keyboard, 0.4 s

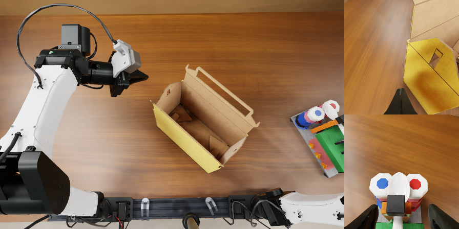R 515 605 179, -34 56 75, 91 -1 41, 51. L -78 566 292, 85 50 17, 21 -2 -98, 0. Camera 791, 0 95 31, 100 0 0

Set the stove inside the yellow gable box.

R> a2 f8 w7 x1
